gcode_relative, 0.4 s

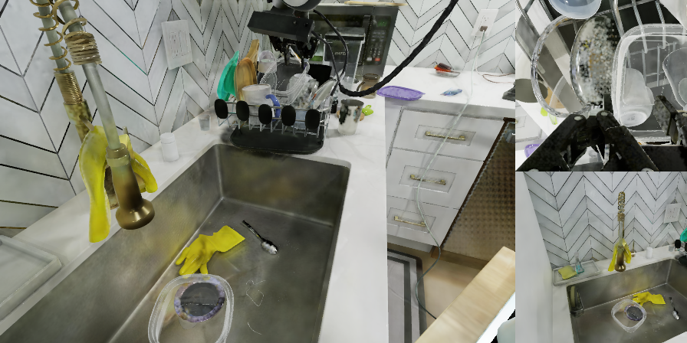R 687 5 459, 27 -40 -88, 90 42 8, 42. Camera 85 534 618, 70 -47 -54, -56 -83 0

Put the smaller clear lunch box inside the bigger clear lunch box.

G91 G1 X0.0 Y0.0 Z0.0 A0.0 B0.0 C0.0 S42.5
